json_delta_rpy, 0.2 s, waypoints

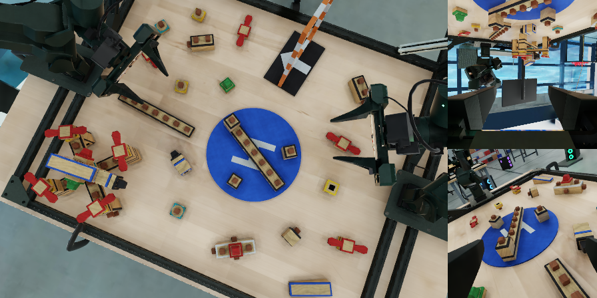R 4 -211 156, 35 91 -23, 85 -41 -32, 80. L -22 192 200, 37 -87 -32, 92 40 -2, 70. Camera 158 31 766, -14 -7 -99, -38 93 -1

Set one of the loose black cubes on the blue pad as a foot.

{"left": {"position": {"x": -1.1, "y": -25.1, "z": -47.6}, "rotation": {"roll": 16.0, "pitch": 5.8, "yaw": 2.8}, "grip": 0.62}}
